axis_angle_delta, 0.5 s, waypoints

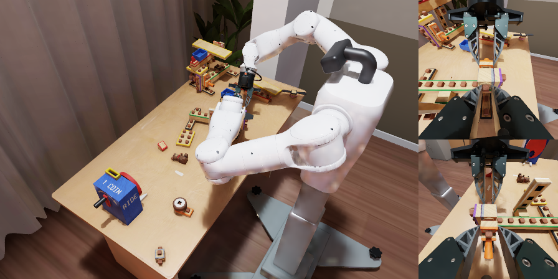R 434 -206 105, -20 66 -73, 95 30 1, 30. L 413 -141 103, 22 -67 -71, -95 -31 0, 13. Camera -79 816 1036, 39 -58 -71, -83 -56 0

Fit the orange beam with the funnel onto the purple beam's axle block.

right position: -0.1 0.8 -0.1; rotation: 0.85 0.06 0.53 0.2; gripper: 0.0
left position: 0.1 0.1 0.0; gripper: 0.0
